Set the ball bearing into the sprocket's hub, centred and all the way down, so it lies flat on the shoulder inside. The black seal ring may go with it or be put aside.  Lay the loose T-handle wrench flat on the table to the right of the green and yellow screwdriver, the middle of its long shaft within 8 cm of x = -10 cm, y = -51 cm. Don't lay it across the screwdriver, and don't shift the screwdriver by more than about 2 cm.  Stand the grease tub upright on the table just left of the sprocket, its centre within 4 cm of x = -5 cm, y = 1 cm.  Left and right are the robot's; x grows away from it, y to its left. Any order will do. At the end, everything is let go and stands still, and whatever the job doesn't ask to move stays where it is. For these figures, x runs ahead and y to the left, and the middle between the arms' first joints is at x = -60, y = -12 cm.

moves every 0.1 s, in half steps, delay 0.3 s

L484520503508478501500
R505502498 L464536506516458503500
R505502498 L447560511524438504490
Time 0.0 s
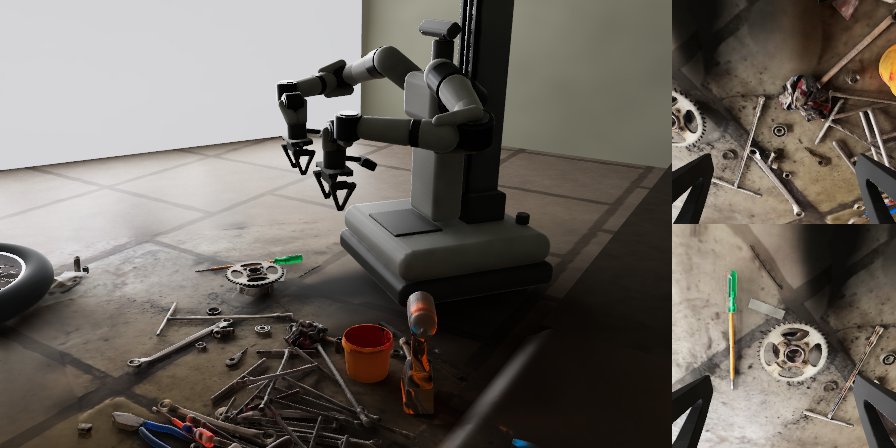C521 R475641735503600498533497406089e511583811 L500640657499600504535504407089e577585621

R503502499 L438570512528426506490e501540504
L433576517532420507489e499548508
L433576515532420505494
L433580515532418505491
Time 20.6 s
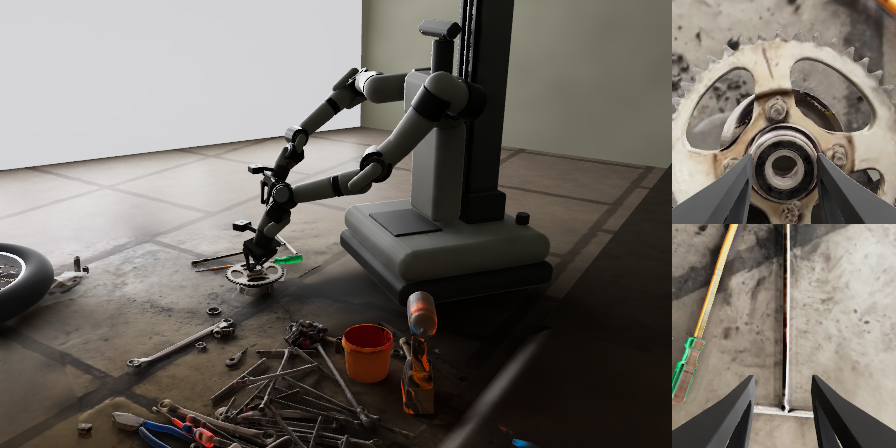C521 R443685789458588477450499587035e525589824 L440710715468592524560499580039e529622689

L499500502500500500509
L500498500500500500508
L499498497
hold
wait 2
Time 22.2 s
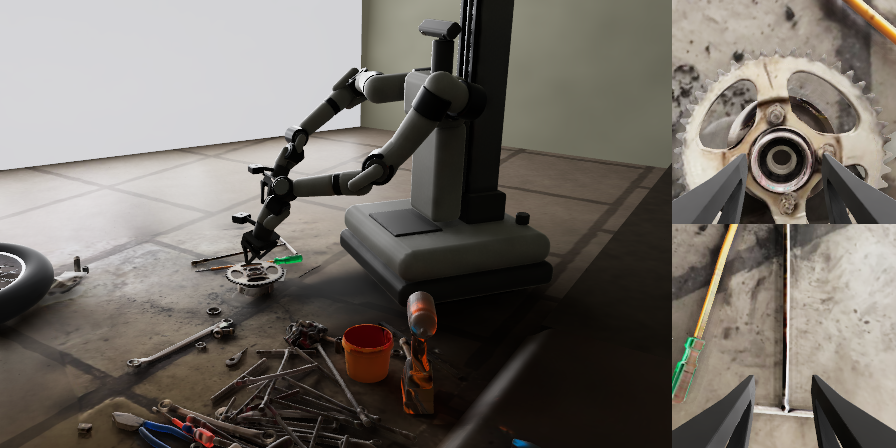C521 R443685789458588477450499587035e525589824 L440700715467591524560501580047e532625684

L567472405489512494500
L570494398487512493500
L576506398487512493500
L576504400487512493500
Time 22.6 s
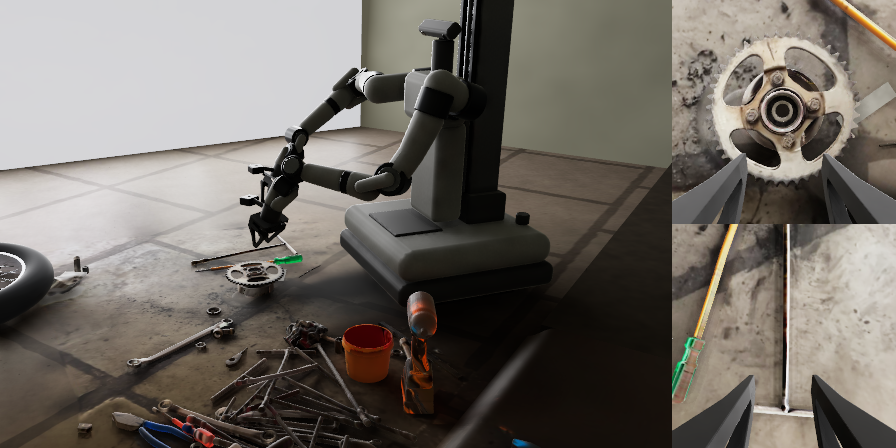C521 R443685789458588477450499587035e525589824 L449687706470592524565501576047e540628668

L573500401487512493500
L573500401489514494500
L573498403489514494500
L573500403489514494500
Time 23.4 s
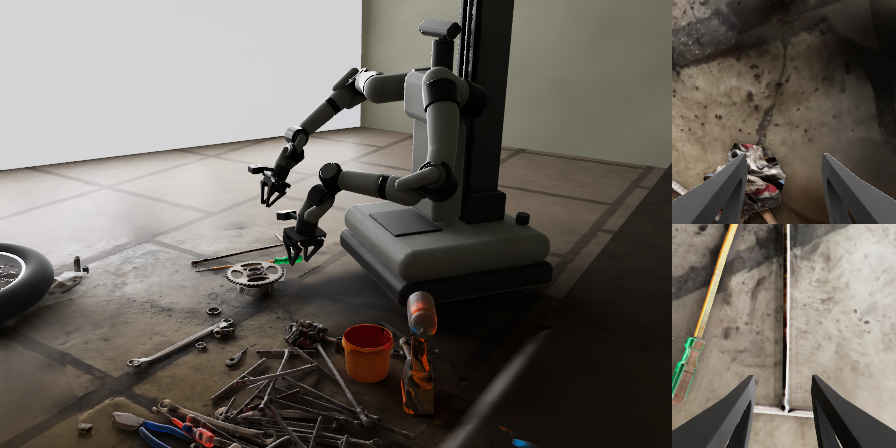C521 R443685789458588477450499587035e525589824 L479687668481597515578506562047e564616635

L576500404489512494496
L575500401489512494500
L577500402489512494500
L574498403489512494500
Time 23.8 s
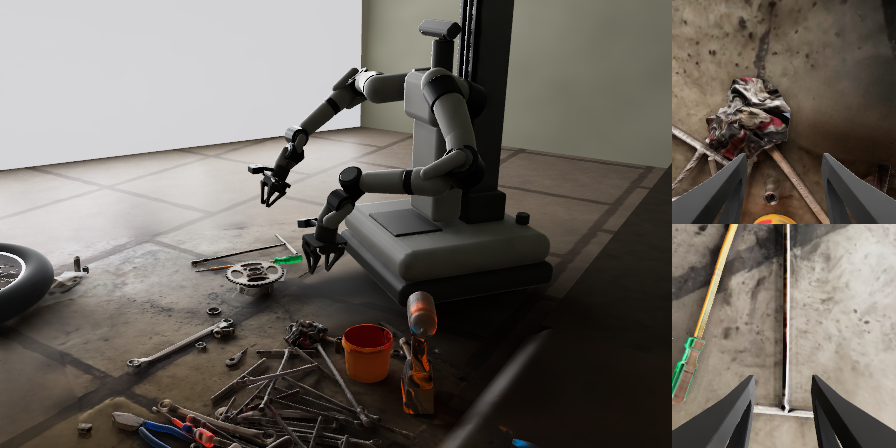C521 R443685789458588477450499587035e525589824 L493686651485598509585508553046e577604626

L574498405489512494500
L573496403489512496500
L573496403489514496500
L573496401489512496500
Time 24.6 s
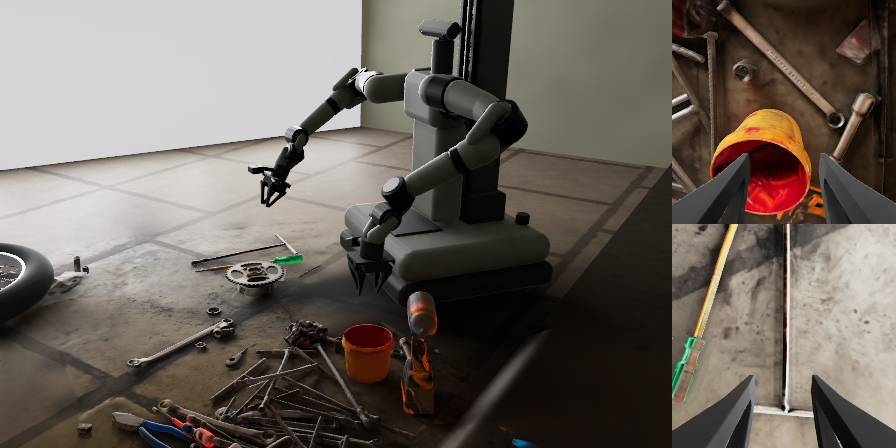C521 R443685789458588477450499587035e525589824 L521685618493600501594506535043e594580621

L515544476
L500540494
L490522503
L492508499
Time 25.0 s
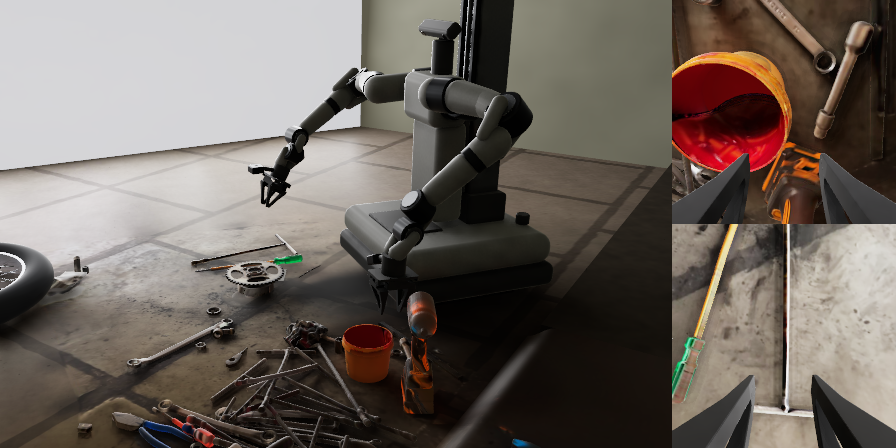C521 R443685789458588477450499587035e525589824 L534692604496600497594505534043e596577621

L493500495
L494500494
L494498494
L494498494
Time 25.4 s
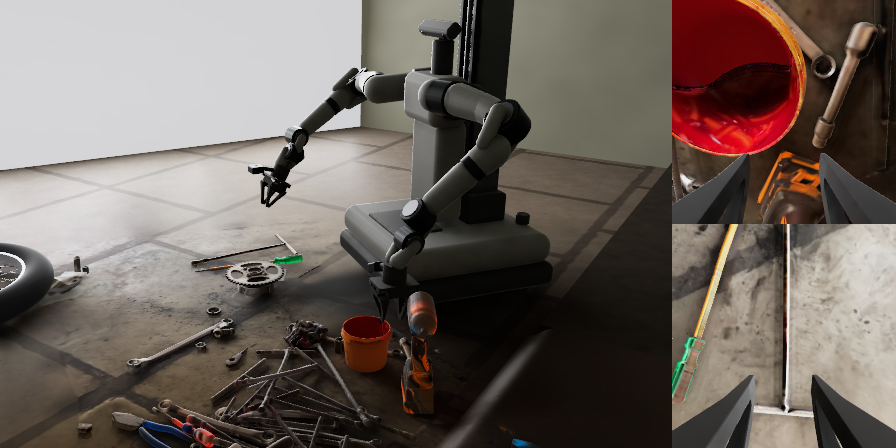C521 R443685789458588477450499587035e525589824 L533695605495600498594505534043e595580621

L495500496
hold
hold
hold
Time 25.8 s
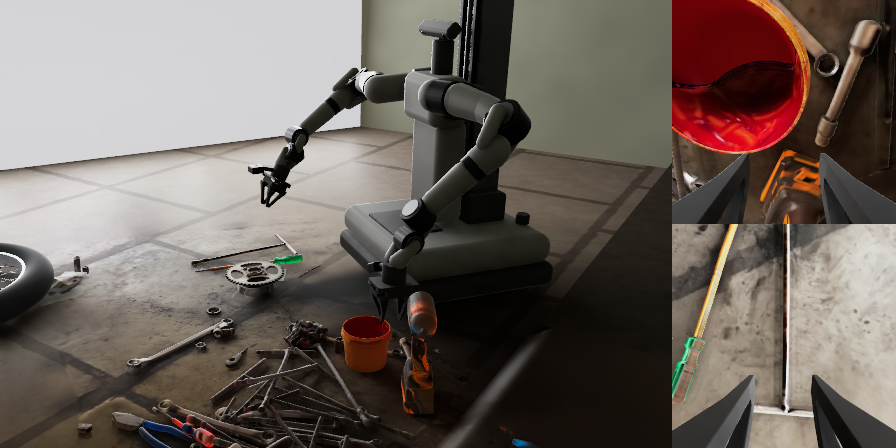C521 R443685789458588477450499587035e525589824 L532694604495600498594506534043e595580621

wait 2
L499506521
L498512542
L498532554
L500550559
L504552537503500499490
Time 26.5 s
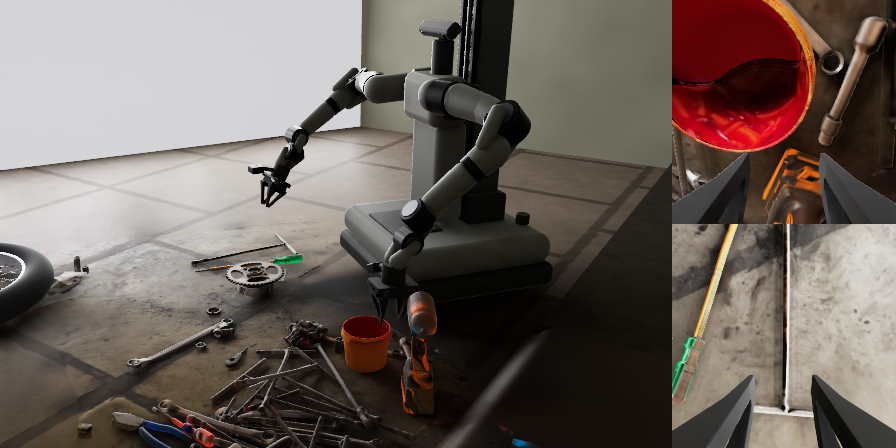C521 R443685789458588477450499587035e525589824 L531695605494600496594507534043e595582621

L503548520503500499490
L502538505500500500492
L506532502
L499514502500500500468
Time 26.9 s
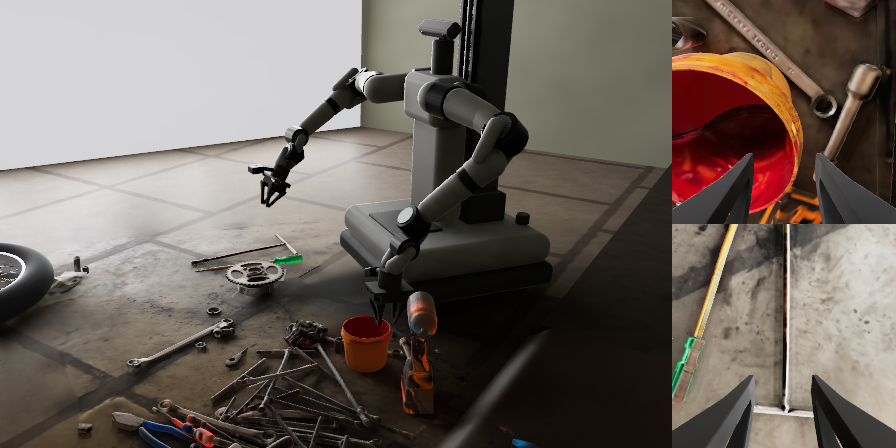C521 R443685789458588477450499587035e525589824 L531703613493600498594507533035e595588621

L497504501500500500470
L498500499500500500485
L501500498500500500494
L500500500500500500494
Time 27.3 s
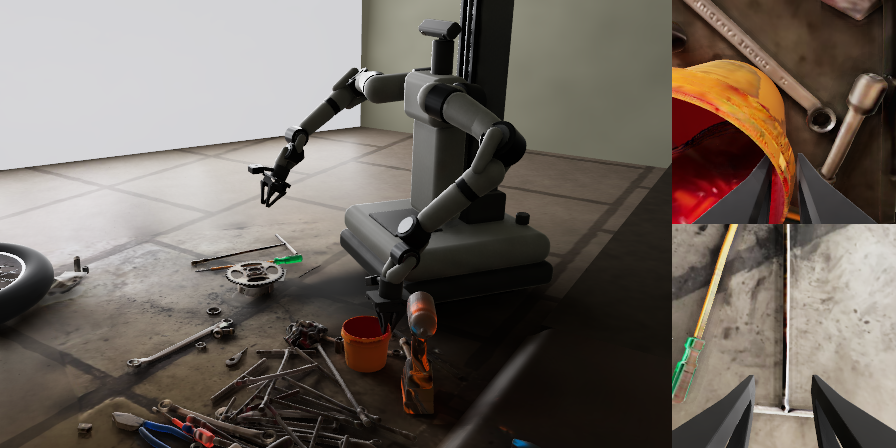C521 R443685789458588477450499587035e525589824 L531708614494600497594507533011e594592621

L500500500500500500494
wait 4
L500484500
L500468500
L503448499
L498430495
L485410499
L475396504
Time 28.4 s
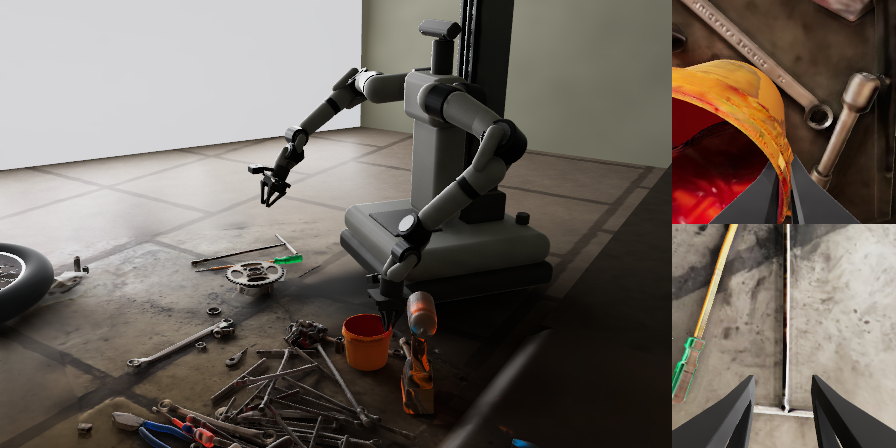C521 R443685789458588477450499587035e525589824 L532705615494600499594506533006e595588621

L441420528
L416452545
L397480563
L390490578
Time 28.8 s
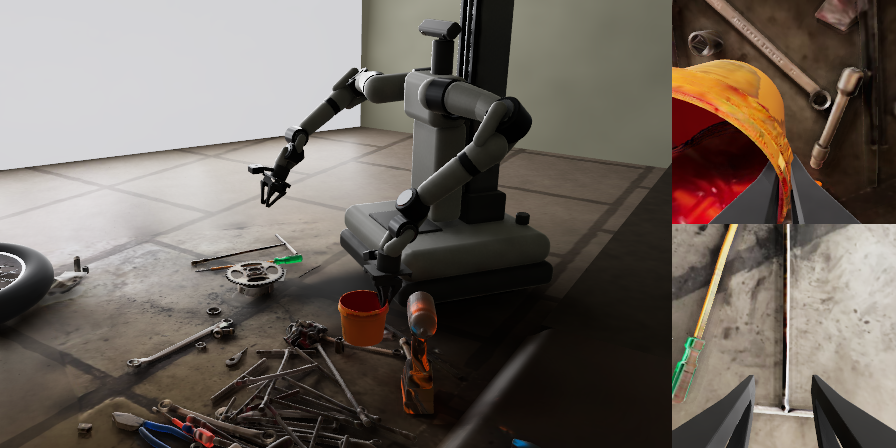C521 R443685789458588477450499587035e525589824 L527688616494600497594506534006e594581621

L388492571
L389492567
L391492561
L392494566
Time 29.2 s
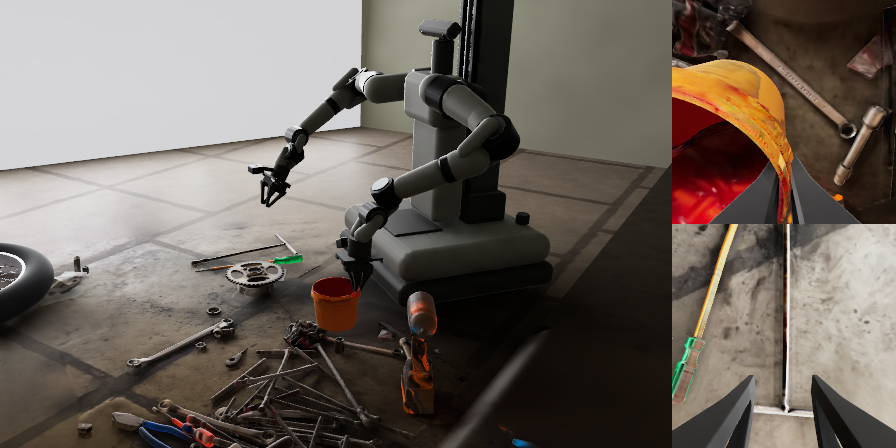C521 R443685789458588477450499587035e525589824 L511687627495600497594506533006e588590621

L392494572
L392492572
L392498570
L393506568
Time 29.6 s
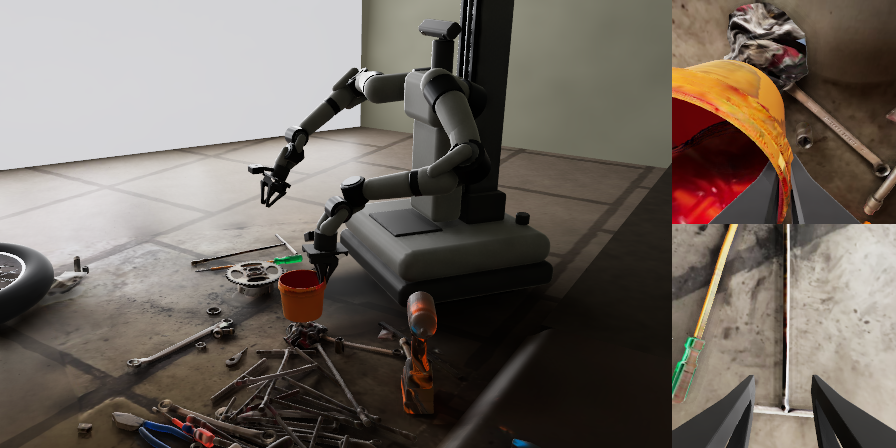C521 R443685789458588477450499587035e525589824 L488688640494600497594506533006e572606628

L421536555
L447562543
L476566526
L490558509
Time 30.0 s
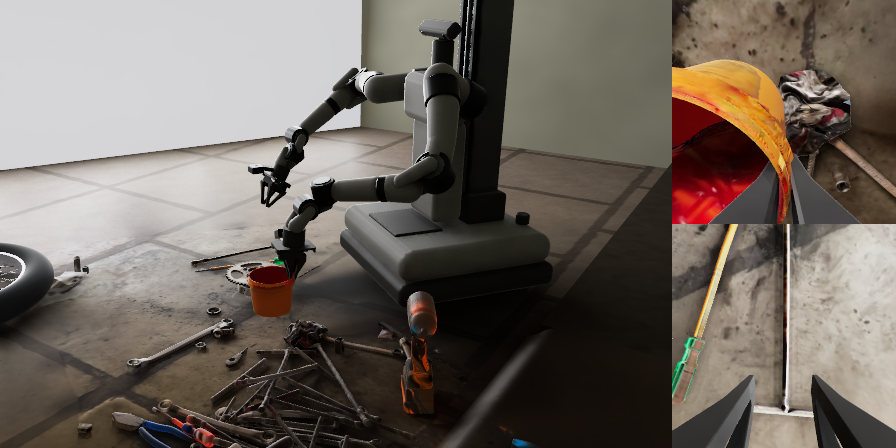C521 R443685789458588477450499587035e525589824 L469692651494600497594507534006e557615638

L496540501
L493528502
L489514502
L488510504
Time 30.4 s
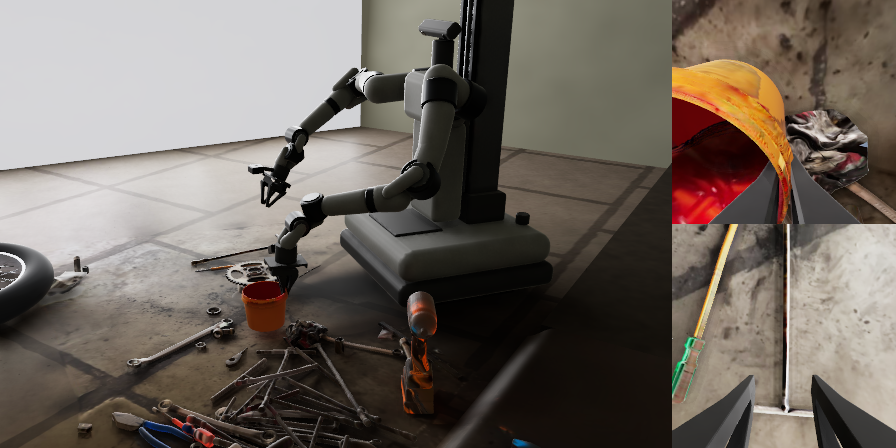C521 R443685789458588477450499587035e525589824 L468705654496600498594505533006e552620645

L492504504
L496498501
L496496501
L496496499
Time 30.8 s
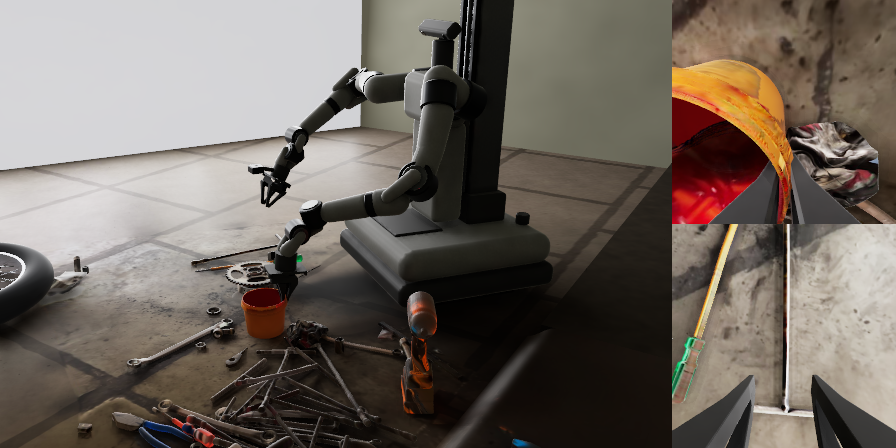C521 R443685789458588477450499587035e525589824 L467708654495600498594506533006e551622647

L496496499
L494496498
L496498499
L496498501
L497498501500500500529
L498498499500500500529
L500500500500500500523
L501500498500500500505
hold
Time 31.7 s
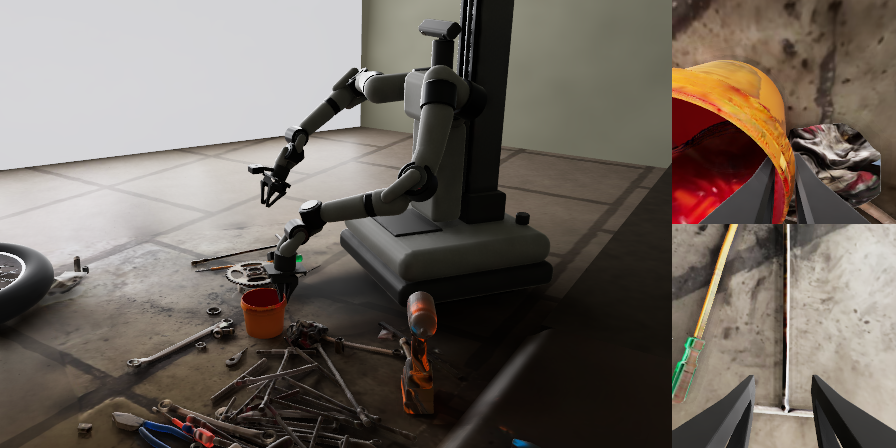C521 R443685789458588477450499587035e525589824 L466708654494600498594506533021e551622647

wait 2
L502482501
L502466501
L501442498
L504434499
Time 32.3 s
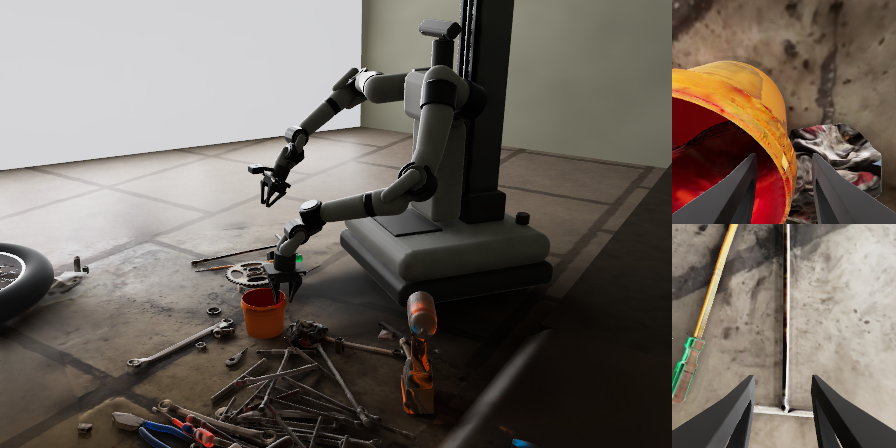C521 R443685789458588477450499587035e525589824 L466708654493600498594507533034e551621646

L523422495
L540414489
L564428480
L582444472
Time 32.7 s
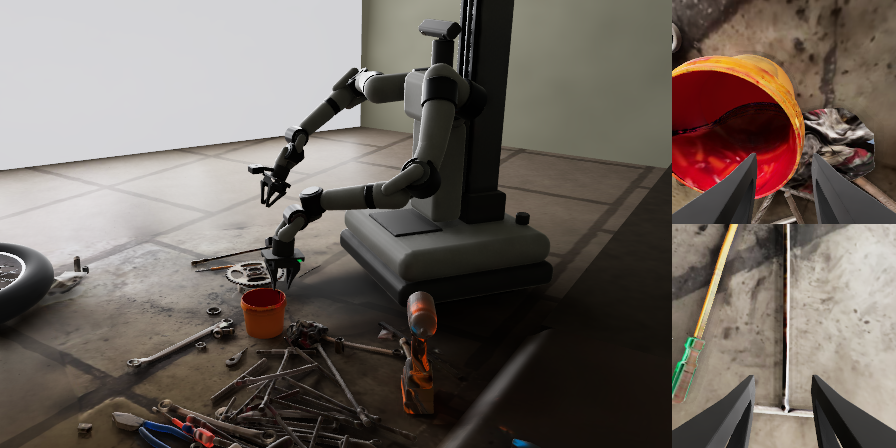C521 R443685789458588477450499587035e525589824 L465694654491600498594509533034e554616641

L583464474500498494500
L573474479500498494500
L544490488
L522502497
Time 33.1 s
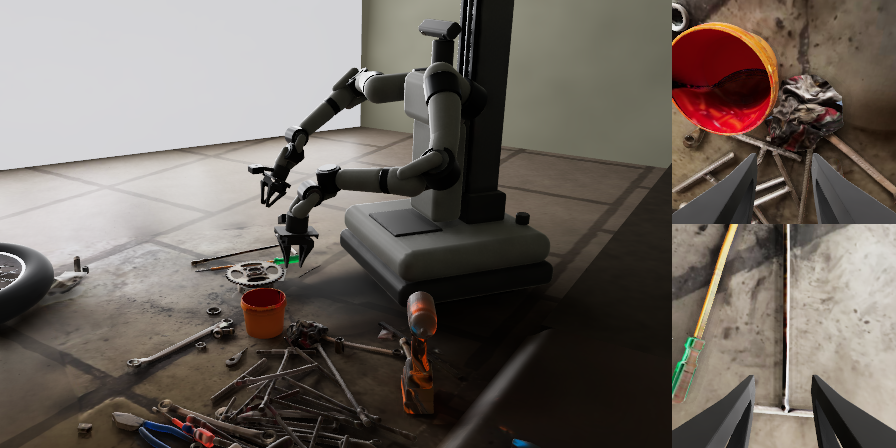C521 R443685789458588477450499587035e525589824 L475680651490599497594510533034e562609632

L513508505
L511508506
L511508506
L509506505
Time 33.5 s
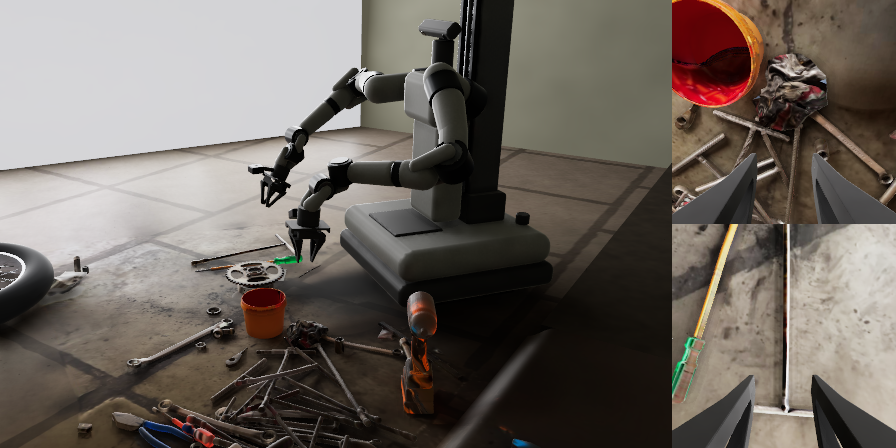C521 R443685789458588477450499587035e525589824 L481676648491599496594510533034e568605628

L507504505
L504502501
hold
hold
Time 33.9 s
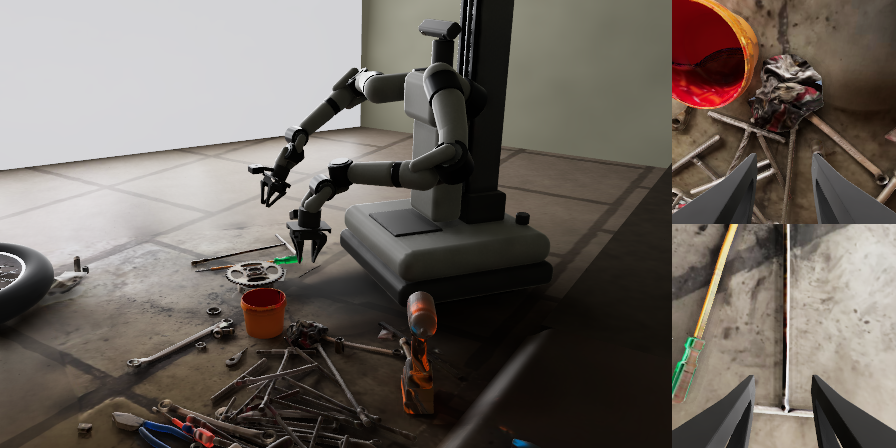C521 R443685789458588477450499587035e525589824 L482677649492600497594509533034e568605628

hold
hold
hold
hold
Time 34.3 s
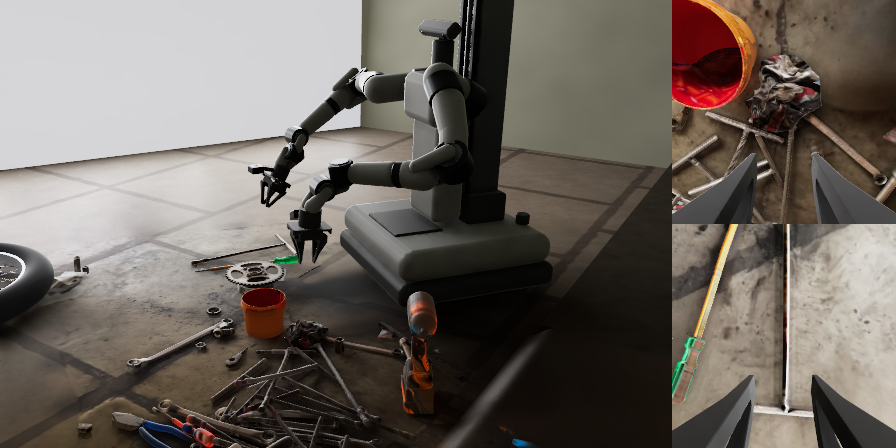C521 R443685789458588477450499587035e525589824 L482677649492600497594508533034e568605628

hold
hold
hold
hold
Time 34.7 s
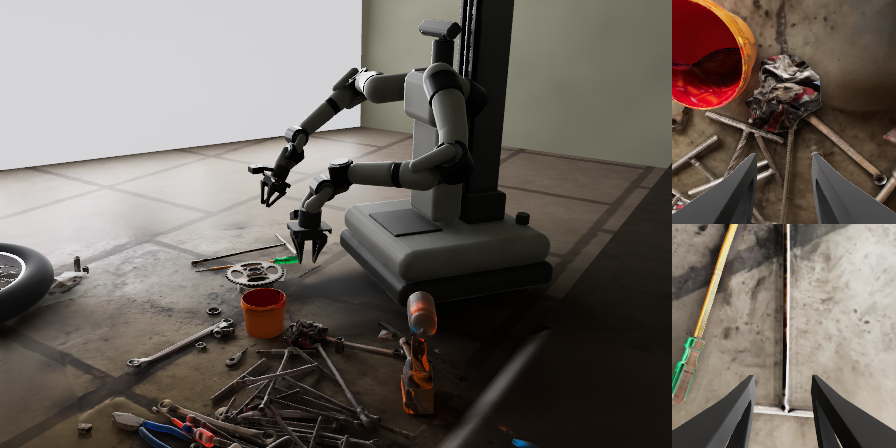C521 R443685789458588477450499587035e525589824 L482677649492600497594508533034e568605628

hold
hold
hold
hold
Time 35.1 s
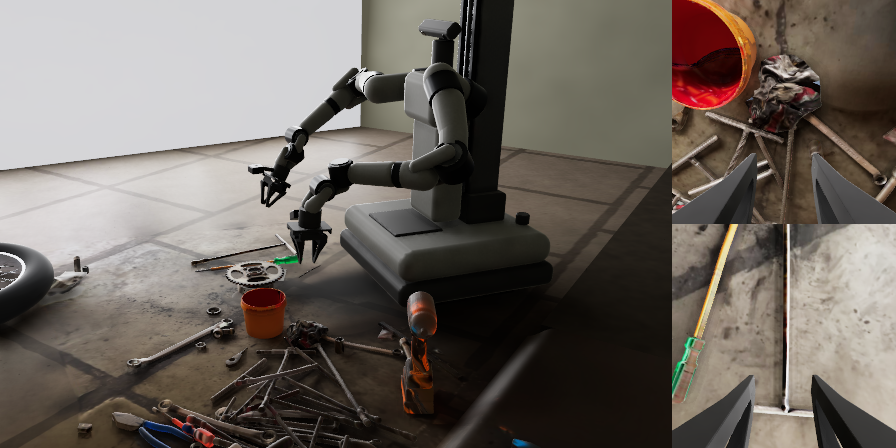C521 R443685789458588477450499587035e525589824 L482677649492600497594508533034e568605628

done
